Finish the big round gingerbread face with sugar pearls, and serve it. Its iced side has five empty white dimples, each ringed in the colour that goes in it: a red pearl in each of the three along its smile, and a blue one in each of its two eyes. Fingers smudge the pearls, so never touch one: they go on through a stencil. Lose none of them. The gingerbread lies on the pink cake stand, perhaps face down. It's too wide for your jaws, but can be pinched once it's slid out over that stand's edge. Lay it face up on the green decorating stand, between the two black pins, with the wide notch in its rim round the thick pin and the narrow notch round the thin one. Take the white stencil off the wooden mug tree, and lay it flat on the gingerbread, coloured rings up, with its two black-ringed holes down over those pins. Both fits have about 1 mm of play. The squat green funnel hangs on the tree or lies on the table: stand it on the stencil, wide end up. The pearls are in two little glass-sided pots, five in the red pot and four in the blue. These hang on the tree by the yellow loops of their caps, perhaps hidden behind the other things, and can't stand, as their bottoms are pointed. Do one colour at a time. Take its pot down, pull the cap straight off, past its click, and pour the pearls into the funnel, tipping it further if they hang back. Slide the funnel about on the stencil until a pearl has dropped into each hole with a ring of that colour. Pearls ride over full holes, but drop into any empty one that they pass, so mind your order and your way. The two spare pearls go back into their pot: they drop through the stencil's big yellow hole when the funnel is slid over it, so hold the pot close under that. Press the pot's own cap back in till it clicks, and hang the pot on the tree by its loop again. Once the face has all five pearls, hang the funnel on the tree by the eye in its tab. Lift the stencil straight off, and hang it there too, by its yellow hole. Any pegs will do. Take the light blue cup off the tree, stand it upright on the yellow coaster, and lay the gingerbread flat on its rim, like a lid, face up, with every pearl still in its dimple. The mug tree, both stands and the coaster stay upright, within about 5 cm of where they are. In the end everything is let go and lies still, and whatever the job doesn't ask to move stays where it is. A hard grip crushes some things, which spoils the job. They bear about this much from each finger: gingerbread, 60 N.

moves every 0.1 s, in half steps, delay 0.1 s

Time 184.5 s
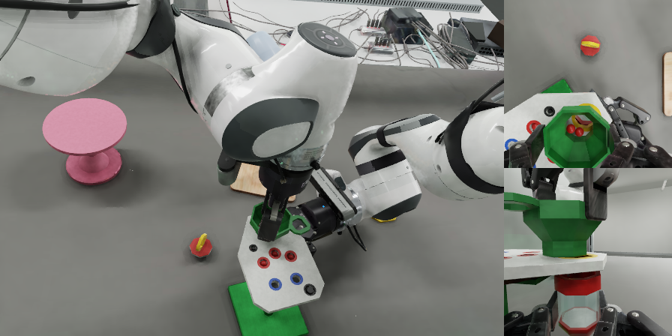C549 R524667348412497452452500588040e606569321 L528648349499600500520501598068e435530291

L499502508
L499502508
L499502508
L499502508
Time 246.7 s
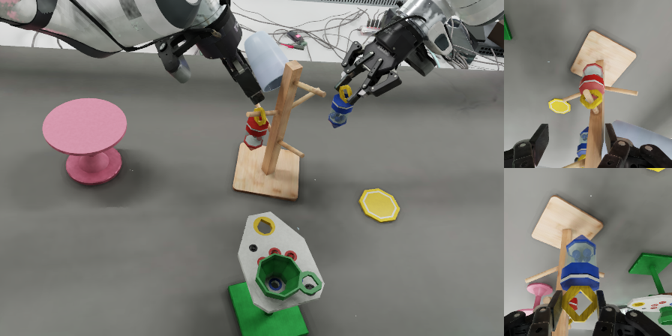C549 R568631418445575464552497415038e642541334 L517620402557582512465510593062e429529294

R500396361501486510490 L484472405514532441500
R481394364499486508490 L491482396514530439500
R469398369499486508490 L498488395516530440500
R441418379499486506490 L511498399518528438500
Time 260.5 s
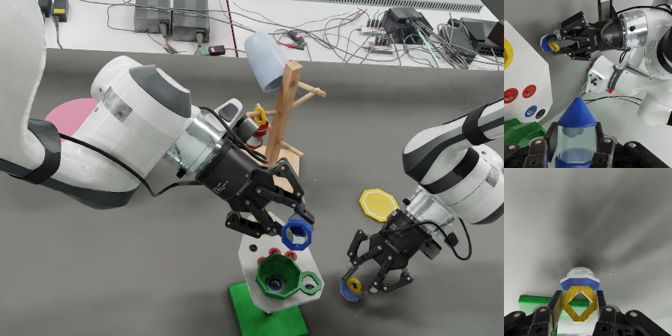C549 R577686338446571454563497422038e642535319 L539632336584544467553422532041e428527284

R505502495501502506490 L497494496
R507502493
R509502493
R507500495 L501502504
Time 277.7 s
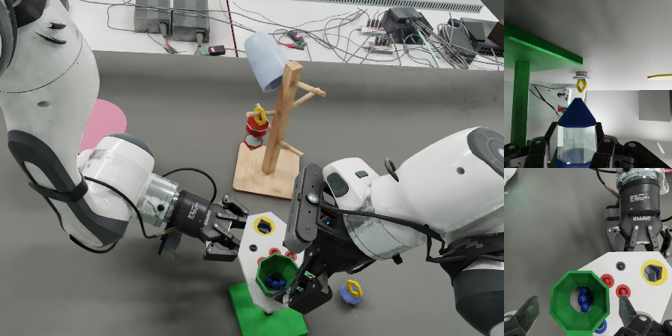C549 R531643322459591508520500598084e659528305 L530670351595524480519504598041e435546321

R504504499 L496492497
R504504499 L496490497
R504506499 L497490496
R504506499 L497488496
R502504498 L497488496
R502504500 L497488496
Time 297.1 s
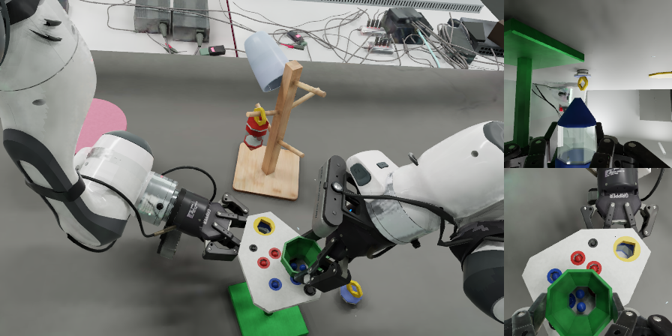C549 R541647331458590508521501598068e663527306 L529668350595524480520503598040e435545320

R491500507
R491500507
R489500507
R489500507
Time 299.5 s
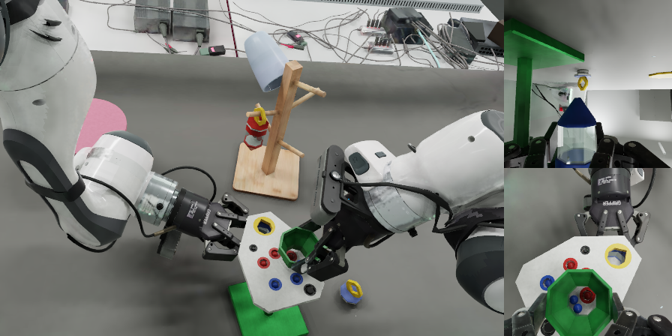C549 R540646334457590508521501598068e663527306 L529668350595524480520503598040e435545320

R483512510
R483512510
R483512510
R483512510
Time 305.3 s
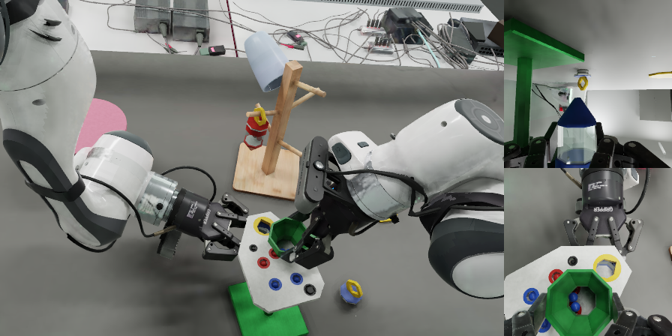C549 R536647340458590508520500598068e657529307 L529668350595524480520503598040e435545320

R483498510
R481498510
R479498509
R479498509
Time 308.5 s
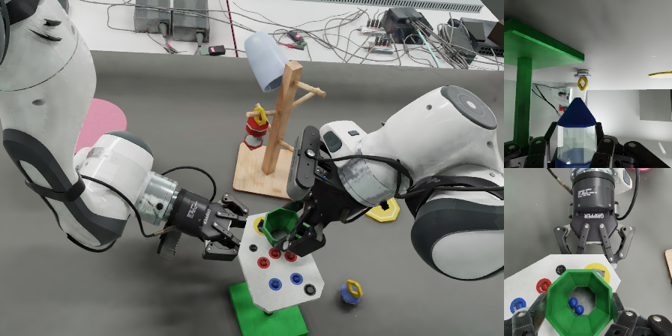C549 R533647345458591508520501598068e654529308 L529668350595524480520503598040e435545320

R488500502
hold
R503500494
R505500495
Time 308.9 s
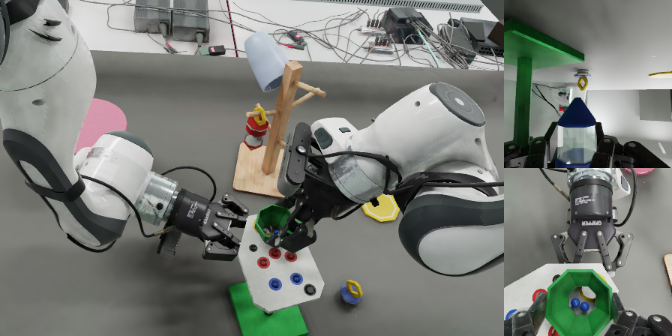C549 R531647346458590508520500598068e652530309 L529668350595524480520503598040e435545320

R505500495
R505500495
R506500497
R506500497
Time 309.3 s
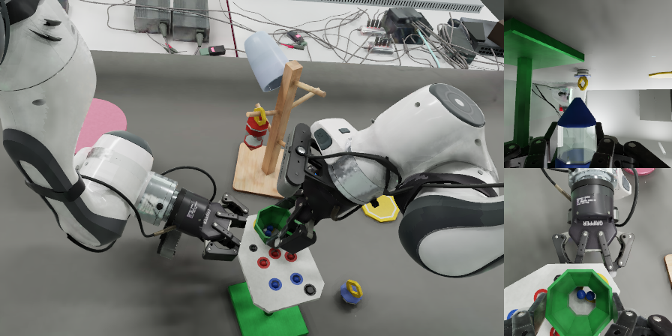C549 R531647345458590508520500598068e652530309 L529668350595524480520503598040e435545320

R506500499
R506500499
R506500499
R506500499
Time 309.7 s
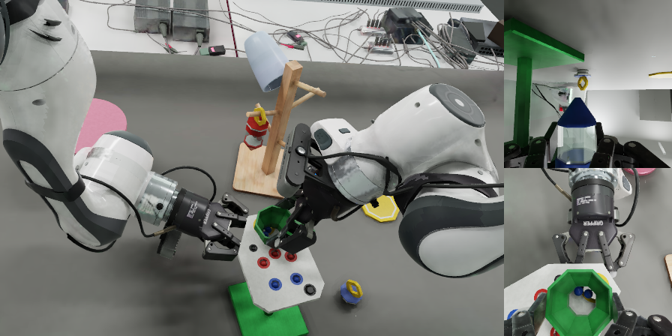C549 R531647345458591508520500598068e652530309 L529668350595524480520503598040e435545320

R506500499
R506500499
R506500499
R506500499
R506500499
R504500499
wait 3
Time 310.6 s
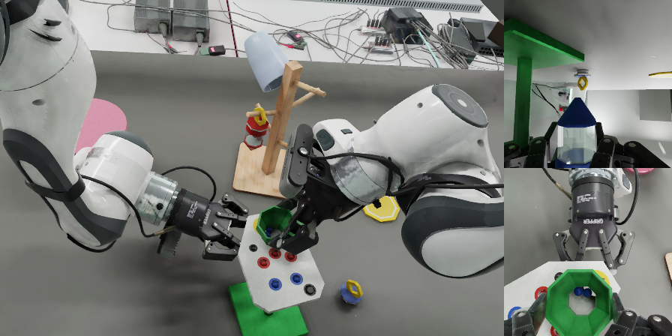C549 R531647345458591508520501598068e652530308 L529668350595524480520503598040e435545320

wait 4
R498500502
R497498504
R496498503
R495498505
R495498507
R493498507
R493498509
R492498511
R491498511
R490498513
R490498515
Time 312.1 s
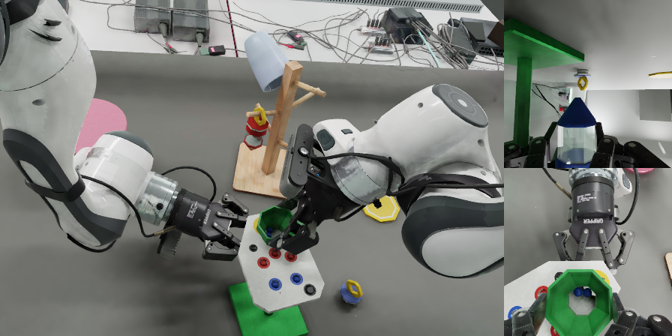C549 R532647345458591508520501598068e652530308 L529668350595524480520503598040e435545320

R488498517
R488498517
R486498518
R486498518
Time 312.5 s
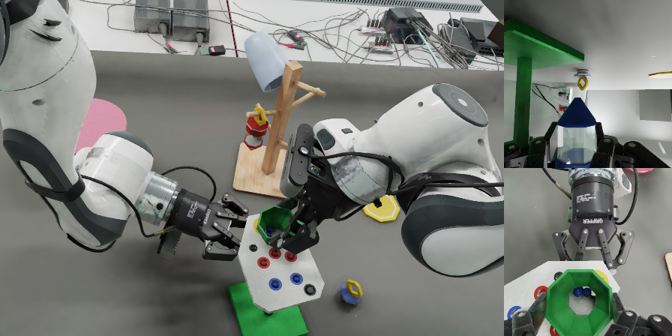C549 R532647345458591508520501598068e652530308 L529668350595524480520503598040e435545320

R484498518
R484498518
R482498518
R481498520
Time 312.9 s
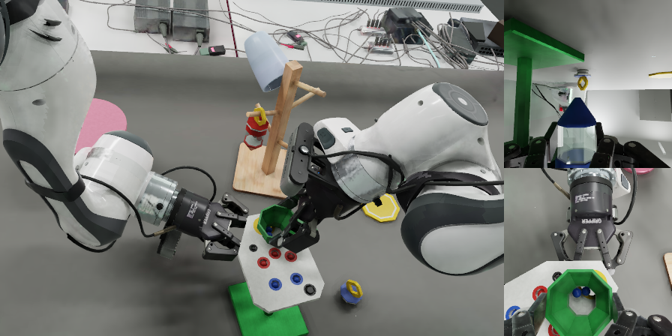C549 R532647346458591508520501598068e652530309 L529668350595524480520503598040e435545320

R479498519
R479498519
R477498519
R475498519
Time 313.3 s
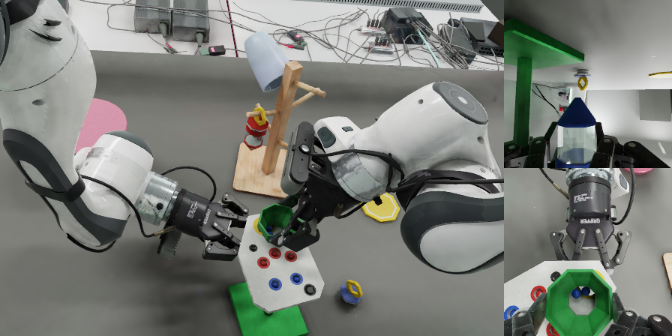C549 R532647346458590508520501598068e652530309 L529668350595524480520503598040e435545320

R475498519
R473498521
R473498521
R471498520
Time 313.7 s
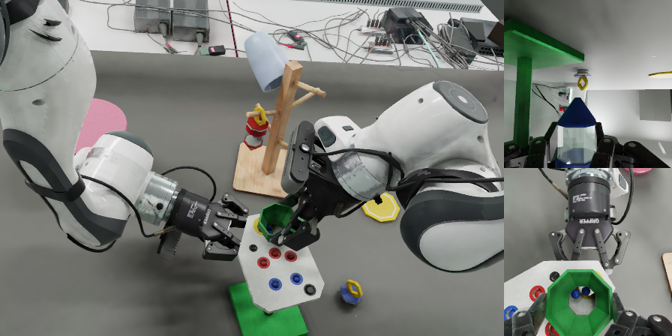C549 R532647347458590508520501598068e652530309 L529668350595524480520503598040e435545320

R471498520
R471498522
R471500522
R471500522
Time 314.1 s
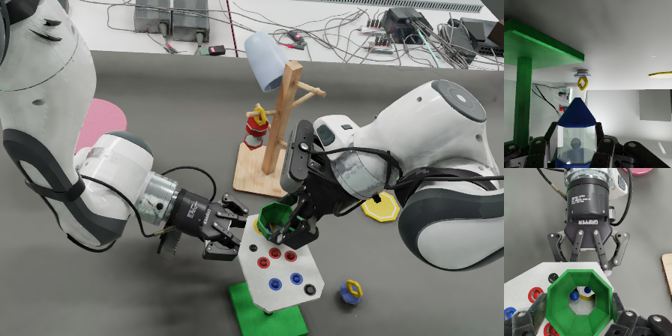C549 R532647347458590508520501598068e652530309 L529668350595524480520503598040e435545320

R471500522
R471498522
R473498523
R473500523
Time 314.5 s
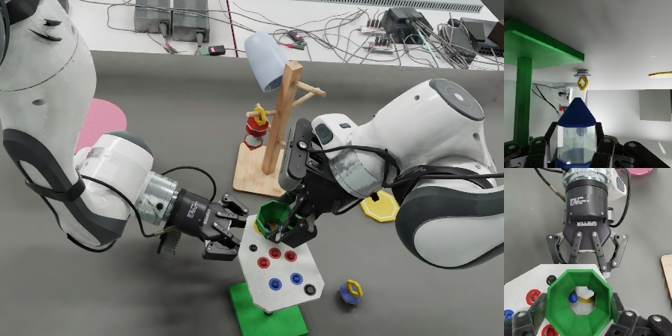C549 R531647348458590508520500598068e651530309 L529668350595524480520503598040e435545320

R473500521
R473500521
R471500520
R471500522
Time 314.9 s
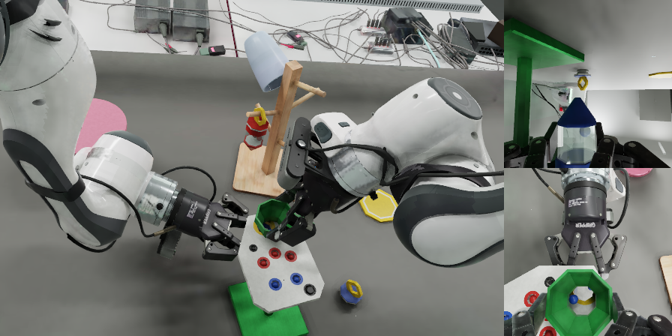C549 R531647349458590508520500598068e651530309 L529668350595524480520503598040e435545320

R473500523
R473500521
R475500519
R476500517
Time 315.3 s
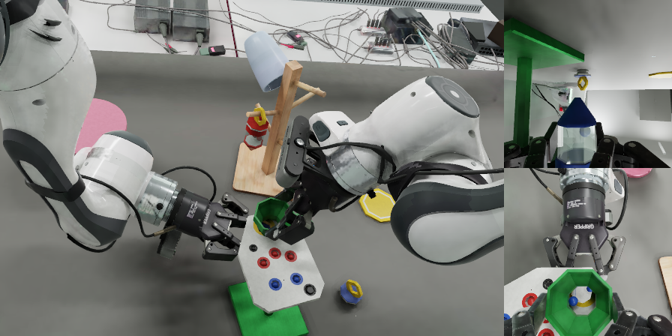C549 R530647349458590508520500598068e651531309 L529668350595524480520503598040e435545320

R476500517
R476500517
R478500515
R483500510
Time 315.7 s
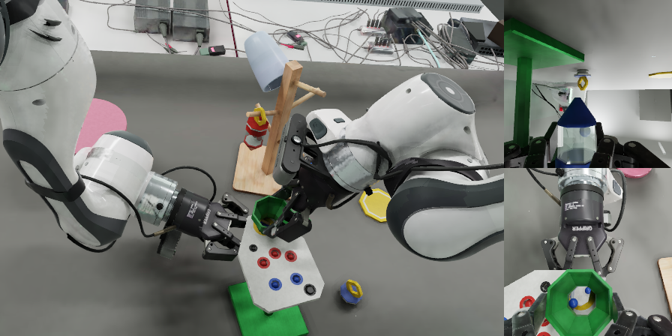C549 R529647351458590508520500598068e649531310 L529668350595524480520503598040e435545320

R488500502
R494500497
R501500494
R505500495
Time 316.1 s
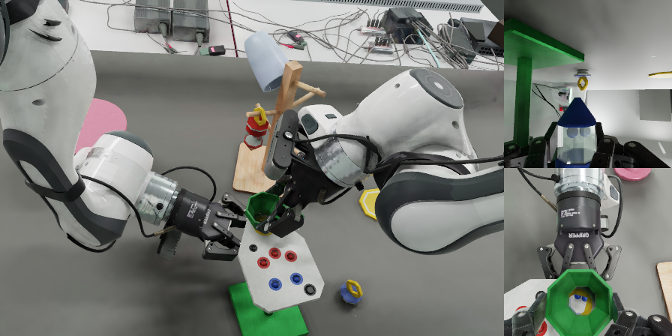C549 R527647352458590508520500598068e647532310 L529668350595524480520503598040e435545320

R504500497
R506500497
R506498497
R506498497
R506498497
R506500497
R506500497
R506498497
R506500497
R506500497
R506498497
R504498499
R504498499
hold
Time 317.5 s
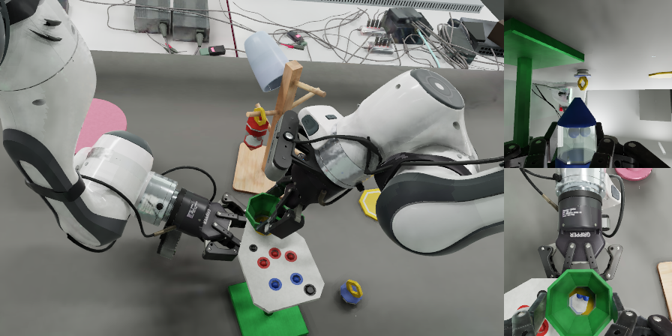C549 R527647352458591508520500598068e647532310 L529668350595524480520503598040e435545320

hold
hold
hold
hold
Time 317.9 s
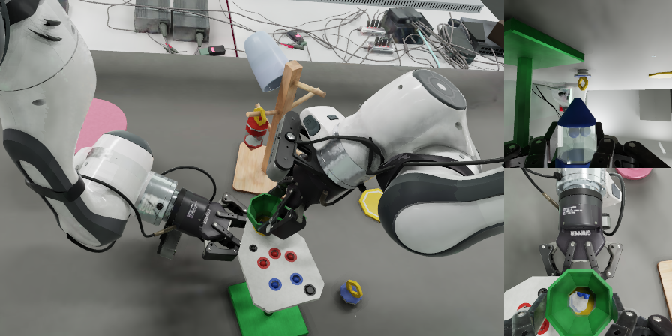C549 R527647351458591508520501598068e648532310 L529668350595524480520503598040e435545320

hold
R498498502
R496498503
R495498505
R495498505
R493498505
R492498503
R492498501
R490498501
R490498499
R488498498
R488498496
R489498494
R489498492
R491498493
R491498491
R491498491
R493498489
R495498489
R497498490
R499498490
R499498490
R501498490
R503498490
R505498493
R505498493
R507498495
R506498497
R506498499
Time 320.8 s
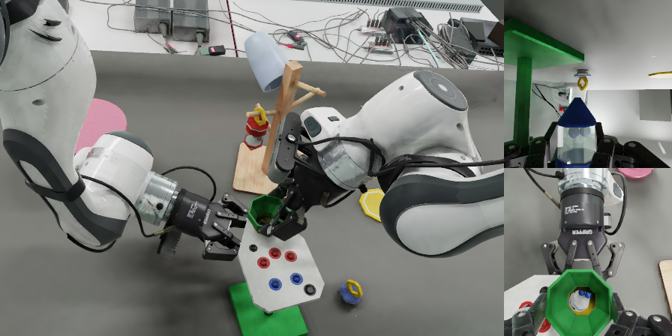C549 R528647351458591508520501598068e648531310 L529668350595524480520503598040e435545320

R504498501
R504498503
R504498503
R503498504
R503498506
R501498508
R501498508
R499498510
R499498510
R496498512
R494498511
R494498511
R492498511
R490498513
R490498513
R490498513
R491498511
R491498511
R491498511
R491498507
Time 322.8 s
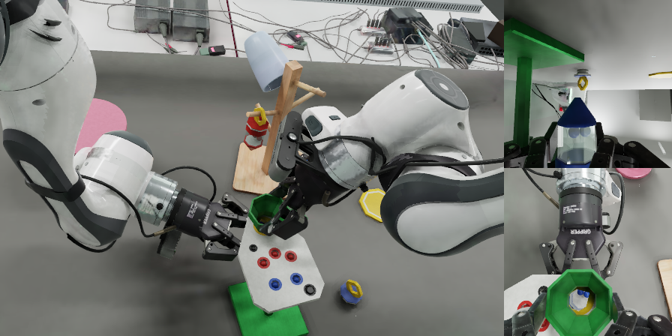C549 R528647351458591508520501598068e649531310 L529668350595524480520503598040e435545320

R491502505
R494504501
R494506501
R496506499
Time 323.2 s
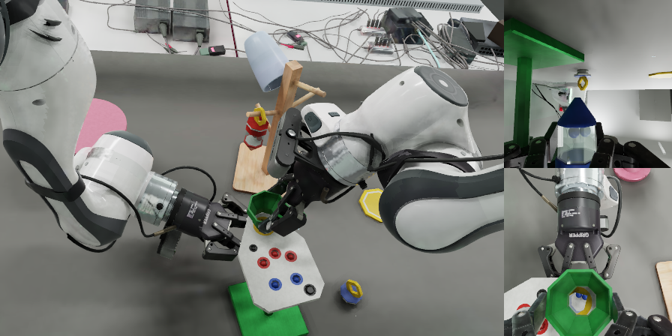C549 R527646352458590508520501598068e648531310 L529668350595524480520503598040e435545320

R498504500
hold
hold
hold
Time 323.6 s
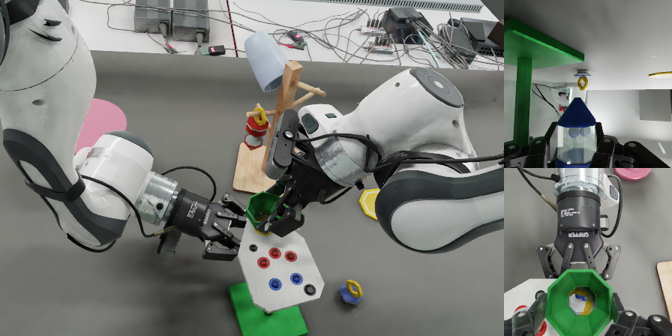C549 R527647352458591508520500598068e647532310 L529668350595524480520503598040e435545320

hold
R500484498
R500470498
R506446501504496499490
R514424502507492495490
R531432506520474486490
R549448510531462480490
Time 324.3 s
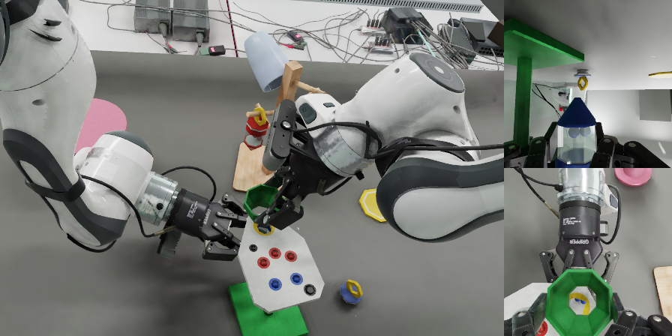C549 R525643353459591508518500598068e648531310 L529668350595524480520503598040e435545320

R558468516538452475490
R562484516542446471490
R562492518542444469490
R562492518544442469490
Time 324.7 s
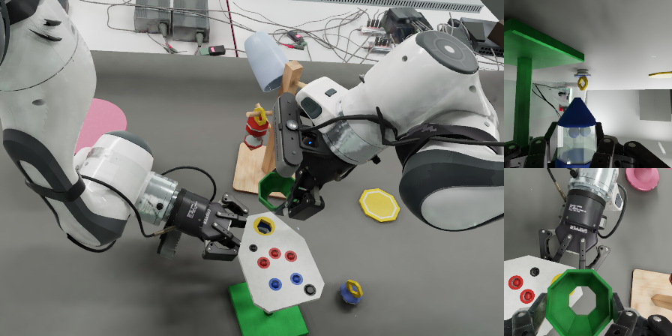C549 R532637356468594515491481598068e654530310 L529668350595524480520503598040e435545320

R560496520544440469490
R560498520542440471490
R558504520542438471490
R558508520542438473490
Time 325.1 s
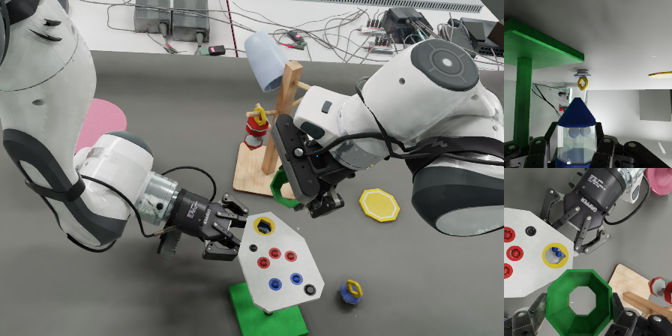C549 R537638360476594525462467587068e655529310 L529668350595524480520503598040e435545320

R556514517542438473490
R554520517540436473490
R550524517540436475490
R544528518539434477490
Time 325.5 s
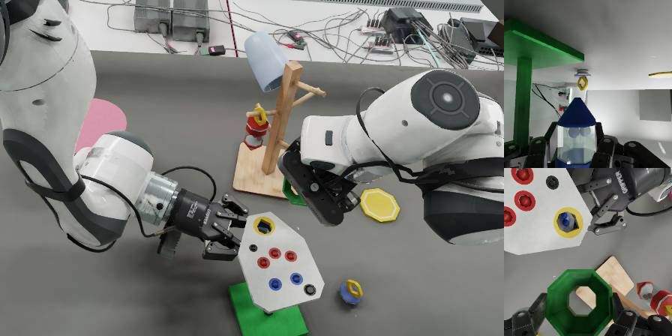C549 R543641365481591537433460563068e656529310 L529668350595524480520503598040e435545320

R540532521539434477490
R537536525537434477490
R532540530537434477490
R528544534537434477490
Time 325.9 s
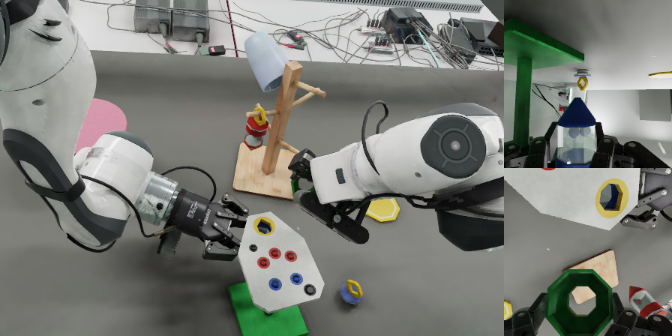C549 R548646371480584551410463525068e656529311 L529668350595524480520503598040e435545320

R525552538539434477490
R521560539539436477490
R519564539537438477490
R515568536535440476490
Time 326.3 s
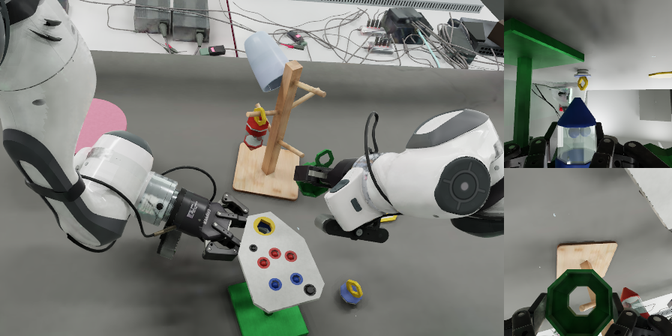C549 R552651379474575561404474491068e654530313 L529668350595524480520503598040e435545320

R512566532531444480490
R506560531529446482490
R499552524520458486490
R493546519513468490490
